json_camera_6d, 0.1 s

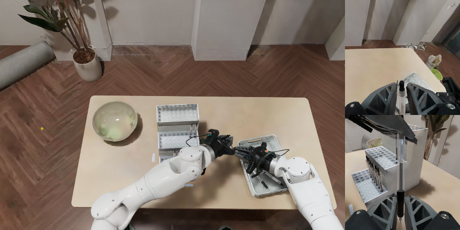R 259 148 1185, -75 -24 62, 57 -72 41, 9. L 226 94 1134, 66 -30 69, 75 24 -62, 11. Camera 1300, 0 -50 -87
{"right": {"position": [0.259, 0.148, 1.185], "rotation": [-0.345, -0.655, -0.673, 0.566, -0.717, 0.407], "gripper": 0.009}, "left": {"position": [0.226, 0.094, 1.134], "rotation": [-0.020, -0.925, -0.380, 0.747, 0.238, -0.620], "gripper": 0.011}}

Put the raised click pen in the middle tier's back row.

{"right": {"position": [0.259, 0.148, 1.185], "rotation": [-0.343, -0.655, -0.673, 0.566, -0.716, 0.409], "gripper": 0.000}, "left": {"position": [0.226, 0.094, 1.134], "rotation": [-0.019, -0.924, -0.382, 0.747, 0.241, -0.619], "gripper": 0.000}}
